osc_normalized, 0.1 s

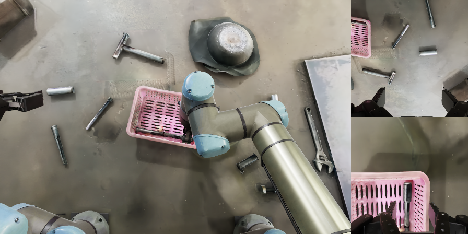R 359 -52 122, -16 3 -99, -97 18 17, 54. L 381 356 420, 49 0 -87, 0 100 0, 88. Camera 196 -7 973, 24 0 -97, 2 -100 0

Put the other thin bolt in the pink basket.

[0.000, -0.045, 0.000, 0.013, -0.013, 0.024, -0.22, 0.000, 0.000, 0.000, 0.000, 0.000, 0.000, -1.00]
